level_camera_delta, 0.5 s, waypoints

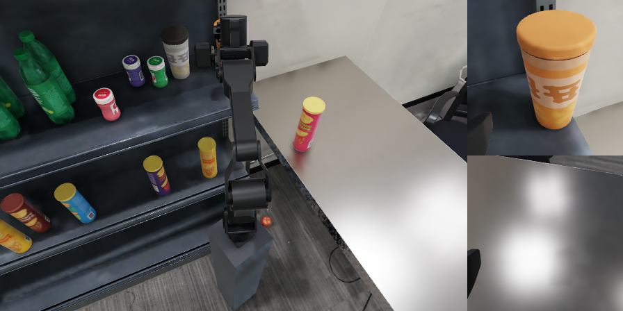R 607 592 132, 59 67 45, 60 0 -80, 86. L -8 508 717, -7 39 92, 100 0 8, 86. Camera 1139, 0 82 57, 100 0 0

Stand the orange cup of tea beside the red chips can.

R500500500500500500500 L491562617501500499499
